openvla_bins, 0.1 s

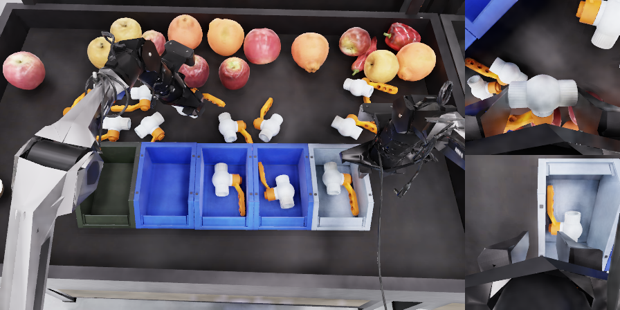R 281 34 809, 1 44 90, -100 0 1, 37. L -103 -116 906, 31 27 91, -79 -47 41, 70. Camera 845, 1 -48 -88

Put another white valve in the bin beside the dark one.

128 128 128 128 128 127 107 128 128 128 128 128 128 160
